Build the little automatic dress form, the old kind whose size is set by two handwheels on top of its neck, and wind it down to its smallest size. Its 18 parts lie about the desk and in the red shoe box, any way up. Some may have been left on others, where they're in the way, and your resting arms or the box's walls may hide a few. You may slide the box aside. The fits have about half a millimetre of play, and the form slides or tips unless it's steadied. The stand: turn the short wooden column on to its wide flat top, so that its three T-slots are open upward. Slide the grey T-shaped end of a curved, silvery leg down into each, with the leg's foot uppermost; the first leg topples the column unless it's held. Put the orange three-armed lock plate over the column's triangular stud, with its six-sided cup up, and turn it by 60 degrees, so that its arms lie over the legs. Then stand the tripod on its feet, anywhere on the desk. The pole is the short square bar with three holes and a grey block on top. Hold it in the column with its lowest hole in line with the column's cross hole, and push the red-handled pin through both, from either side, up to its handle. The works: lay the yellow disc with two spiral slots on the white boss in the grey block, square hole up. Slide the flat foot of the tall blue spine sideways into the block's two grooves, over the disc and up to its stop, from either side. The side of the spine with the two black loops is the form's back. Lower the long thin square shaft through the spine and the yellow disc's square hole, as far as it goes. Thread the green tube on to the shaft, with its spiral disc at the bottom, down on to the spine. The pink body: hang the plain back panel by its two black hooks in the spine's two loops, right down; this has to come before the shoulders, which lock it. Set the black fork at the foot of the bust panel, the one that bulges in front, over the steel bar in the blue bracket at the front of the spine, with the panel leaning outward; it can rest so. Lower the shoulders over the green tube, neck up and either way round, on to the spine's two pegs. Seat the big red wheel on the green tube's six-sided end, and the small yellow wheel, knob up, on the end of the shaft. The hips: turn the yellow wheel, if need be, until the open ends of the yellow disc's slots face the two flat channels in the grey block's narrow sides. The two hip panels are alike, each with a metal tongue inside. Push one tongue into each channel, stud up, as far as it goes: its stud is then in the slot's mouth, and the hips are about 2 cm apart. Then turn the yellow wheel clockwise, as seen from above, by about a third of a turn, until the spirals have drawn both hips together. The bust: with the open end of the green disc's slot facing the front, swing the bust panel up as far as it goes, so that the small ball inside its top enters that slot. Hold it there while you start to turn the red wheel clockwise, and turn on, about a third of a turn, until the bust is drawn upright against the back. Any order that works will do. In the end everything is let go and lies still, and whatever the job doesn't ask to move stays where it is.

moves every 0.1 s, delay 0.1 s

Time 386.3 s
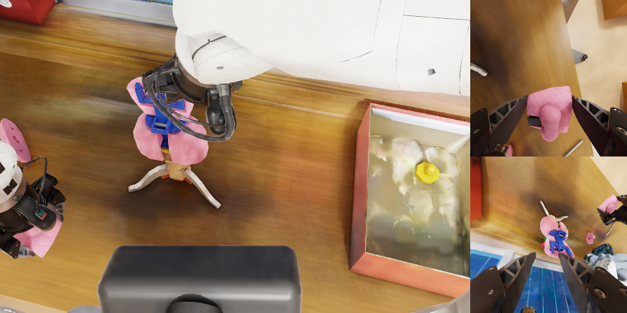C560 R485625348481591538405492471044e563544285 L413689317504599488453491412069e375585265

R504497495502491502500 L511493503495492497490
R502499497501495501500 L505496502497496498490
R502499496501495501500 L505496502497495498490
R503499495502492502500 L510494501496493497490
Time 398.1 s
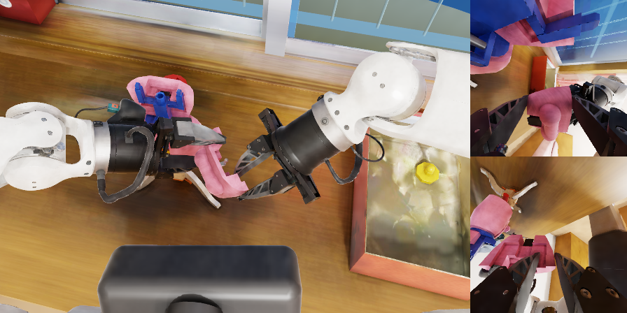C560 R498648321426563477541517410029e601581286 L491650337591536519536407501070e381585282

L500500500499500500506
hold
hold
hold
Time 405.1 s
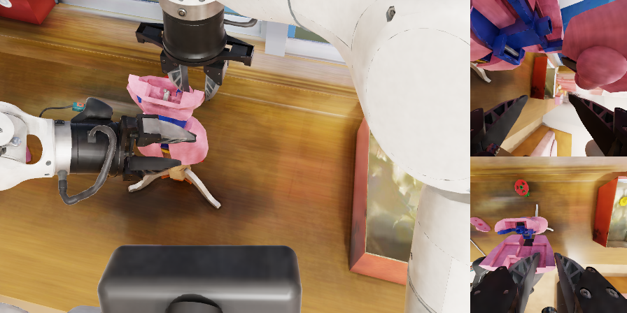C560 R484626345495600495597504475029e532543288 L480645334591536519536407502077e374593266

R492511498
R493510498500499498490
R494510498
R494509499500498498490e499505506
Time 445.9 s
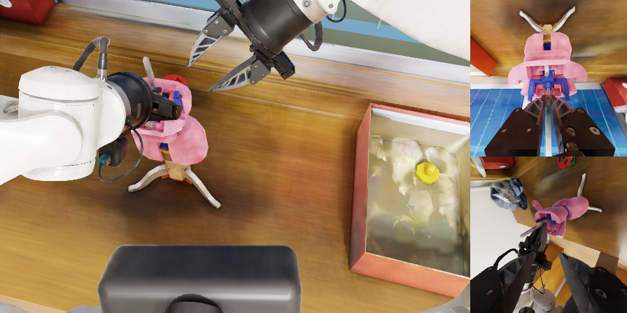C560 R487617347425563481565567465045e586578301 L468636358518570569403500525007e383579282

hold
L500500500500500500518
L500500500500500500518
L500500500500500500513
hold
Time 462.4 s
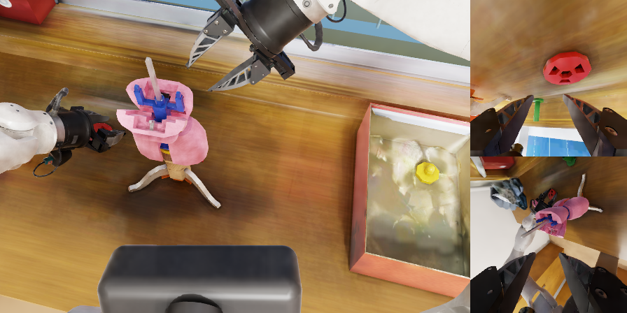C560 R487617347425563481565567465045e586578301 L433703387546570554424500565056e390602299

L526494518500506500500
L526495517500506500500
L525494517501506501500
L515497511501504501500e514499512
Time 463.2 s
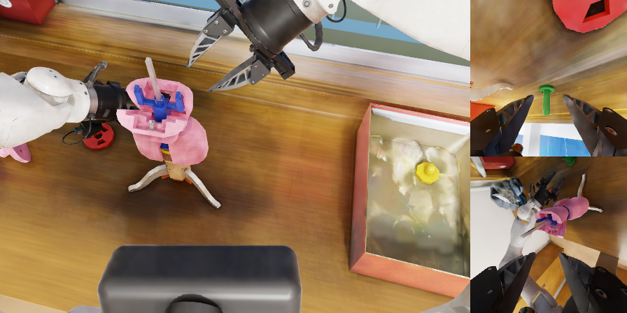C560 R487617347425563481565567465045e586578301 L450700397553571547434499575056e402603310

L509498506
L508498506501502500500
L507499505
L507499505
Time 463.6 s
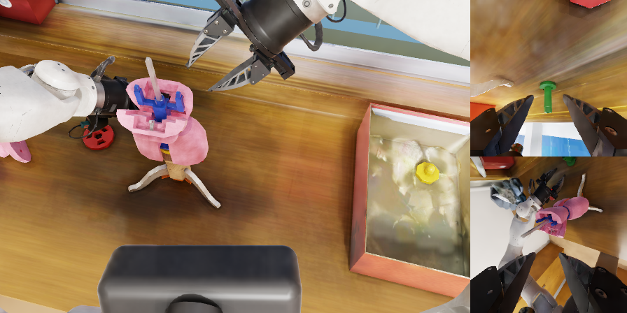C560 R487617347425563481565567465045e586578301 L453699399554571546436499577056e404604311

L508498505500502500500
L506499504
L502499503
hold
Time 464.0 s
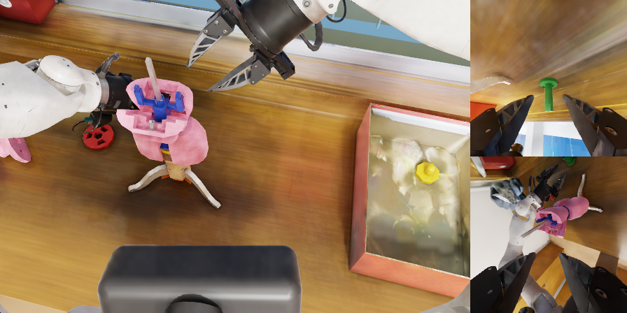C560 R487617347425563481565567465045e586578301 L456699401555571545438499578056e406604313

hold
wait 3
L503503502500500500483
L505506504500500500483
L509511507500500500491
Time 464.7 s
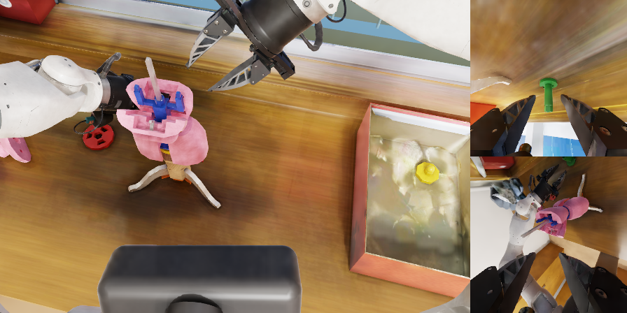C560 R487617347425563481565567465045e586578301 L456699401555571544438499578044e407605313

L510513509
L507509506
L504507506
L505507507
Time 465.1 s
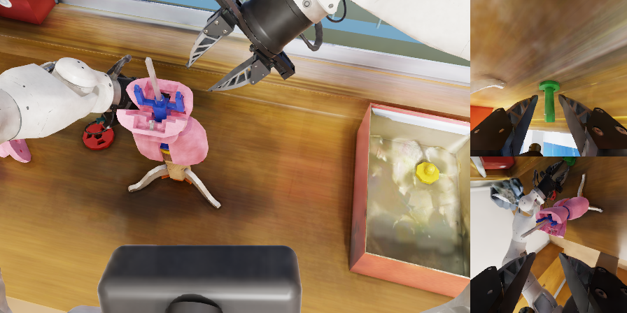C560 R487617347425563481565567465045e586578301 L460704404555571544438499578039e412609315

L506508505
L503506505
L502504504
L503503503
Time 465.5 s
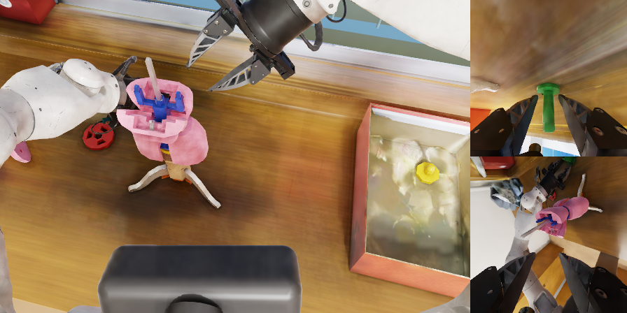C560 R487617347425563481565567465045e586578301 L462707406555571544438499578039e415613316

L504504503
L505505504
L503504503
L500502502
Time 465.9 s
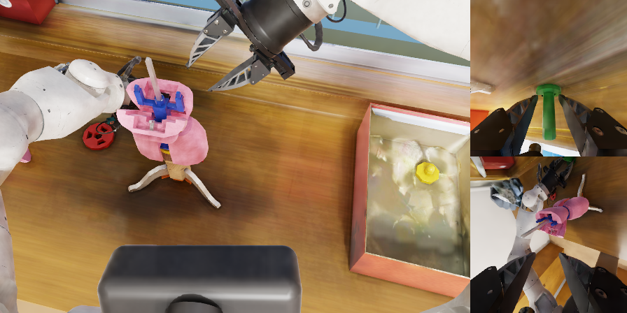C560 R487617347425563481565567465045e586578301 L464708407555571544438499578039e417615317

hold
L501499501501500499461
L501499500501500499461
L500500500500499500476
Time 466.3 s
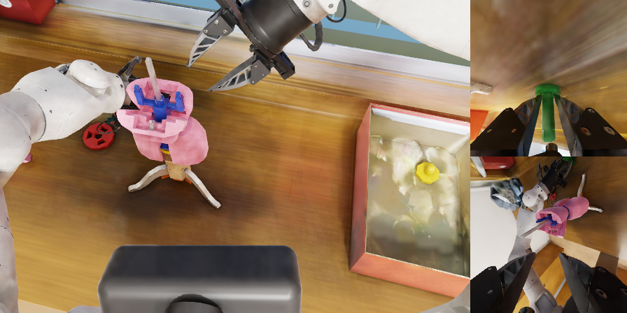C560 R487617347425563481565567465045e586578301 L464708407555570545438498579022e418616317

L499500500500499500482
L499500500500500500482
L498500500500500500482
hold
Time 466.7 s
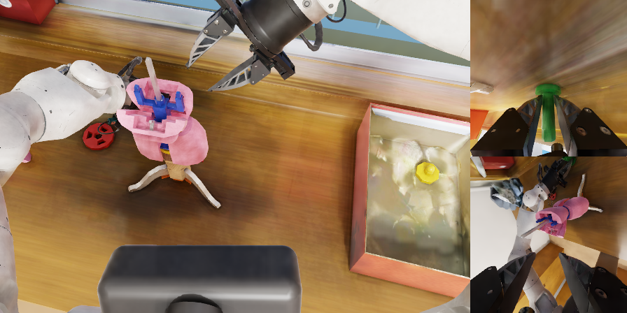C560 R487617347425563481565567465045e586578301 L464708407555570545438499578019e418615317

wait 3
L499494500
L499487500
L498472496500502500490
L496461491500504499490
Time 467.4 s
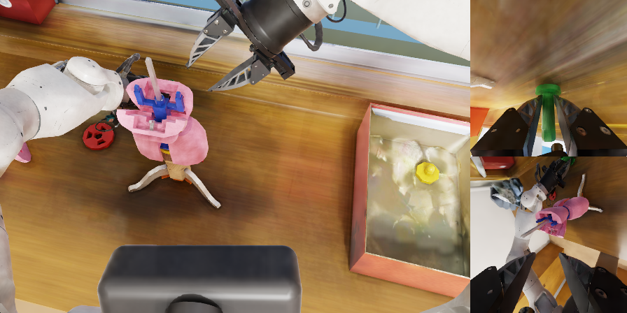C560 R487617347425563481565567465045e586578301 L463704407555570545438499579019e415612316

L493453486500506498490
L493452480499509498490
L492451478499510498490
L492451478499509498490
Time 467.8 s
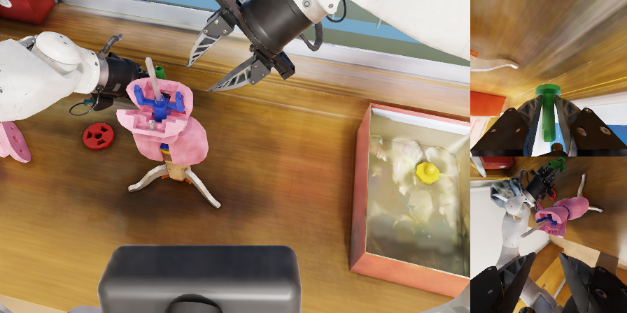C560 R487617347425563481565567465045e586578301 L460685401561569538447500584019e406598312

L491451478499509499490e486466484
L492451478500509499490e489468483
L493450479500508498490
L494451478500508498490
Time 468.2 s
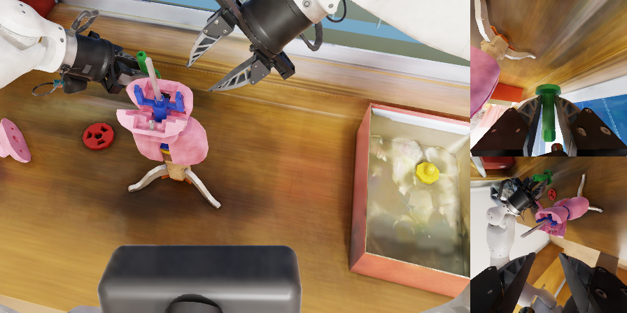C560 R487617347425563481565567465045e586578301 L456665392567568529458502591019e400585305

L497451477501508499490
L499451476501508499490
L503452475500507499490
L505452475500506499490
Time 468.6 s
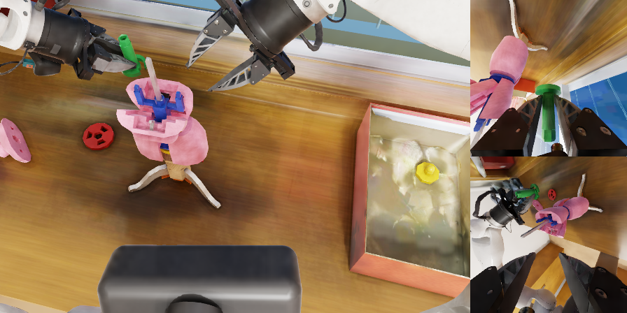C560 R487617347425563481565567465045e586578301 L454645382571567521469503595019e394576296

L509453473501505500490
L512455473502505500490e497476475
L517456471502505500490e499476475
L519458471501503501490
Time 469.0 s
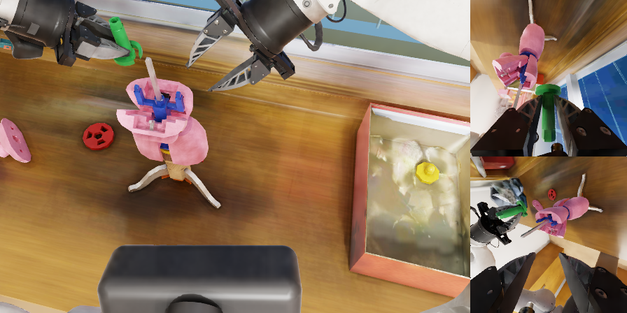C560 R487617347425563481565567465045e586578301 L458625371573567517476501597019e392568286

L521459470501502501490
L522461471502502501490
L516477481
L508493490
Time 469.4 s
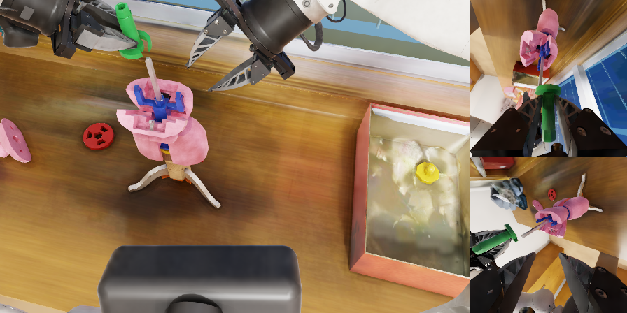C560 R487617347425563481565567465045e586578301 L466610360572567516478499598019e391562277

L504501494500501500490
L505500494
L504500496
L502499498
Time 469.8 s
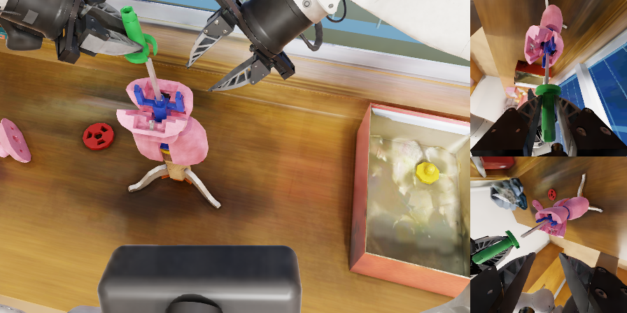C560 R487617347425563481565567465045e586578301 L467609357572567516480499598019e390561275

hold
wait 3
L501501500501499501490
L502502500
L504504499501499502490
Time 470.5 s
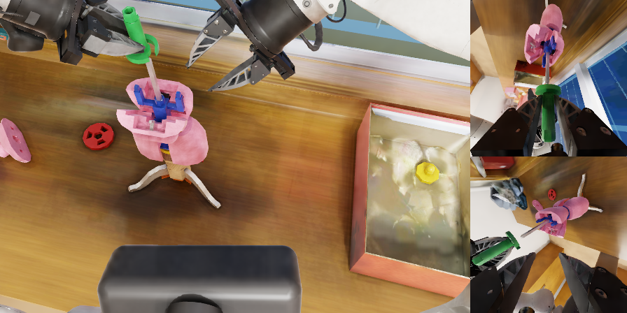C560 R487617347425563481565567465046e586578301 L468609357572568517479498598019e390561275

L504506500501499503490
L504504499
L502504499
L500506500
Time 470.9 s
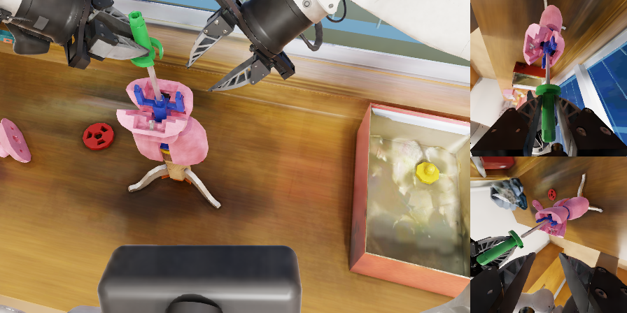C560 R487617347425563481565567465046e586578301 L469611357570569518478496597019e391561275

L500505500
L500503500
hold
hold
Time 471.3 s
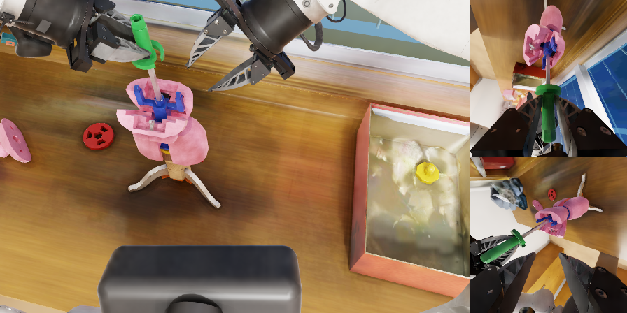C560 R487617347425563481565567465046e586578301 L469612357570569518478496598019e391561275

L499502500
L499502500
L499503500
L499504500
L499506500
L499507500
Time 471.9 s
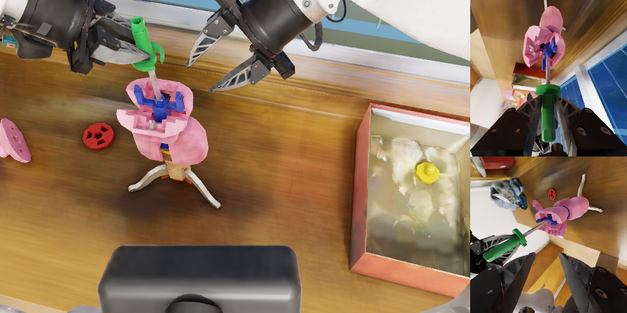C560 R487617347425563481565567465046e586578301 L469613357570569518478496598019e390561275

L500507500
L500508500
L500507500
L499507500
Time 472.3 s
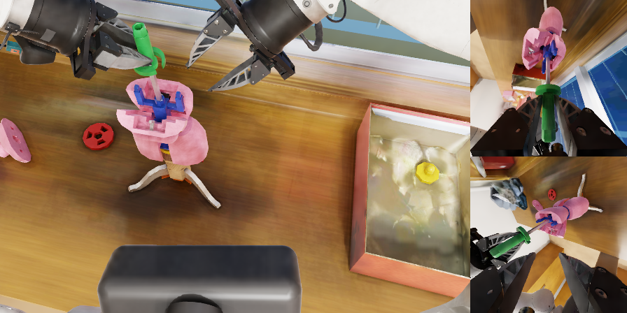C560 R487617347425563481565567465046e586578301 L469616357570569518478496597019e390562275

L499507500
L499507500
L500507500
L500507500
